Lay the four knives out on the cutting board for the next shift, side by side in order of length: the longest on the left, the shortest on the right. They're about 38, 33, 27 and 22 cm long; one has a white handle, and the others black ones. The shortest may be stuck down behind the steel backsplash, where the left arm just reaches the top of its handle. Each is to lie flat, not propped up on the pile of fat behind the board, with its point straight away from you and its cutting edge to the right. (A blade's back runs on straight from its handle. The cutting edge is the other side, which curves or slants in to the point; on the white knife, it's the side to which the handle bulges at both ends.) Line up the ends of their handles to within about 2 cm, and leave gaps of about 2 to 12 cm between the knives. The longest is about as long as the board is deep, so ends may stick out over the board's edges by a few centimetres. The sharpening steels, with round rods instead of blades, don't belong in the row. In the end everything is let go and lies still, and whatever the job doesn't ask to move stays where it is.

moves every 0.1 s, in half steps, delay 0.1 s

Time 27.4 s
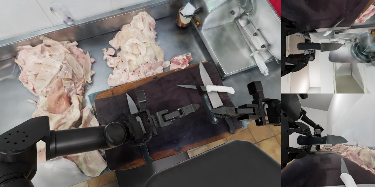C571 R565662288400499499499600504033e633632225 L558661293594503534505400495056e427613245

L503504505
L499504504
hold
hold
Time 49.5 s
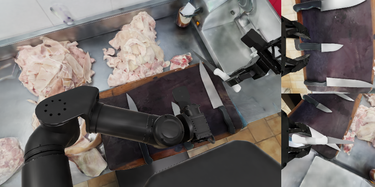C571 R594675327469595502567521572030e646605263 L547681272513599504595487527056e454604266

Re495522488
Re495522488
R485510481493502508490e500508492
R448528429472504531490e498526479
R403536370445512561490e493548458
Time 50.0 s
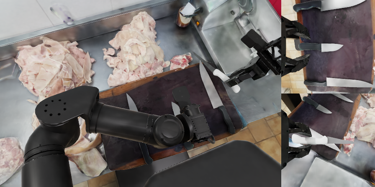C571 R591675324464593498566527570030e646606262 L547681272513599504595487527056e454604266

R379518338426522583490e491562439
R380478353422532596490e487566421
R407442392428542598490e486560411
R447426439441548589490e487548409
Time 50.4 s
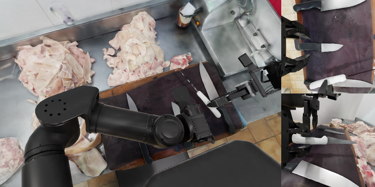C571 R568673296416546472537587533030e644616251 L547681272513599504595487527056e454604266

R488436478457544571490e488532419
R508462494473532544490e492518448
R507488498489514518490e497508476
R502498499497504503490
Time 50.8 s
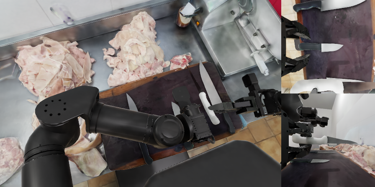C571 R564662291401501489500600503030e642622238 L547681272513599504595487527056e454604266

hold
hold
hold
hold
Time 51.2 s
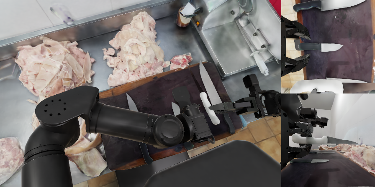C571 R564662291401500490500600502030e642622237 L547681272513599504595487527056e453604265

L501496502503500490500
L503494505505500483500
L504488509510500474500
L507484510512500466500
L504480514511500464500
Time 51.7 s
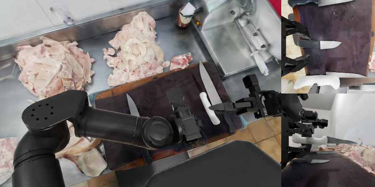C571 R564662291401500490500600502030e642623237 L548679274528596510592471526056e446605262

L506478516511498464500
L506476521511498464500
L507478519511500464500
L505478524513498464500e450526444
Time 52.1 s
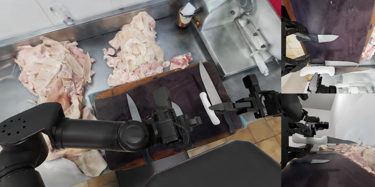C571 R564662291401500490500600502030e642623237 L550674278552583518581445522056e432608252

L506480523511498464500e458528444
L508482521509498463500
L504486528510498465500
L504486528512498466500
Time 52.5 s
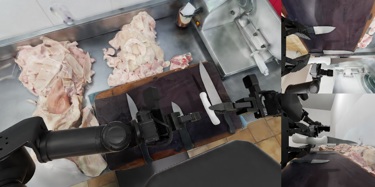C571 R564662291401500490500600502030e642623237 L553669283572564525562423516056e424612243

L504488528512498466500
L506488529510498465500
L506490531510498465500
L501498519506498481500e503524482
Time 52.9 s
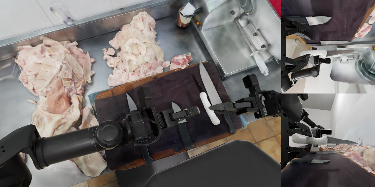C571 R564662291401500490500600502030e642623237 L555664289586540530540409509056e422615237

L500504515504498485500e506524485
L505492518507500477500
L505498520506500479500
L502502513503500488500
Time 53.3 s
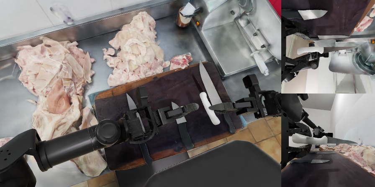C571 R564662291401500490500600502030e642623237 L556662293592524532524403504056e423619235

L504502509504500487500
L504496509505500483500
L504502509504500485500
L504500509504500485500
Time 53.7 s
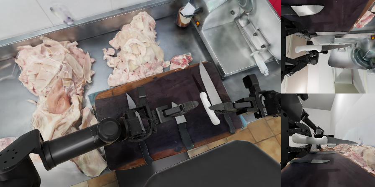C571 R564662291401500490500600502030e642623237 L556662295594514533514401501056e425621235

L504502507503498490500
L504504507503498488500
L504500507508500481500
L503506505503500488500
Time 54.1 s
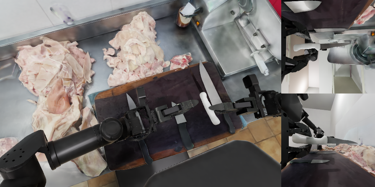C571 R564662291401500490500600502030e642623237 L557661296594503533504400497056e427624235

L502508501
hold
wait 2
L507502498498500501500
L513504498496500501500
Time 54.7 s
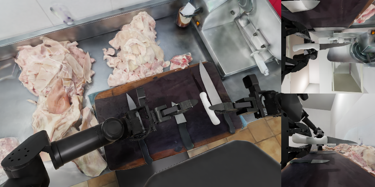C571 R564662291401500490500600502030e642622237 L557662297594500534501400497056e428625235

L518500497496500499500
Re516478511 L520502497496500499500
Re517474513 L516502501496498501500
R505508497 L512502501
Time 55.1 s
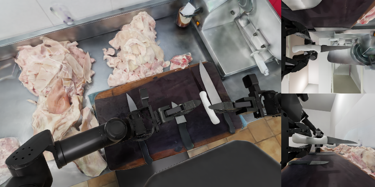C571 R564661291400499490499600502030e643621237 L560662296594502534502400500056e430626236

L510498501
L512498501
L511500505
Re512480510 L508500507
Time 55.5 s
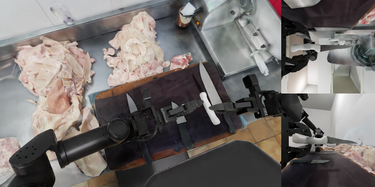C571 R564662291401500490499600502030e644620238 L563662296594502534502400501056e431627236

Re512480510 L508500507
R501504496 L507500504
L507502504
L507502506
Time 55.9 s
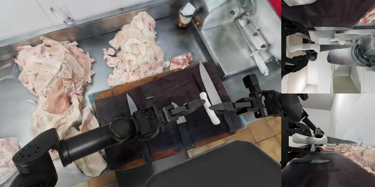C571 R564662291401500490500600502030e645618239 L564662297594502534502400501056e433627237

L507500504
L507500504
L507500504
L507500506
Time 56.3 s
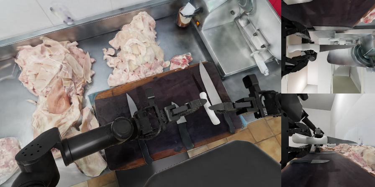C571 R564662291401500490500600502030e646617239 L566662297594502534502400501056e434628238

Re507490506 L505500506
Re507490506 L505500506
R502502499 L505502504
L505502504
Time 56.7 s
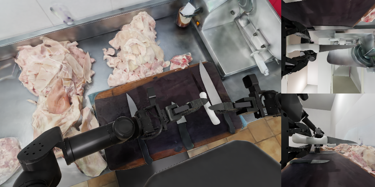C571 R564662291401500490500600502030e646616240 L567662298594502534502400501056e435628239

L503500503498500499460
L501500502500500500460
L499500502500500500460
L499502502500500500470
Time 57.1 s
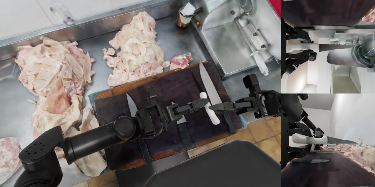C571 R564662291401500490500600502030e646616240 L568662298594502534501400501030e435628239

L499502502500500500471
L499502502500500500471
R498498499499500502526
R498498499499500502526
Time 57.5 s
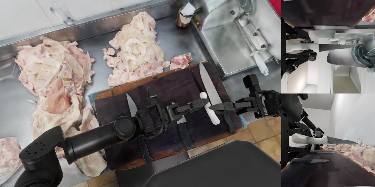C571 R564662291401500490500600502031e646616240 L568662298594502534501400501030e436628239

R498498499500500500523
R502504501501500498510
R502504499
R502504499
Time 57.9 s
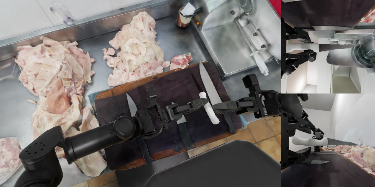C571 R564661291401499490499600502055e646616240 L567663299594502534502400501030e436628239

hold
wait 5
L492498498
L485498496
L467500490
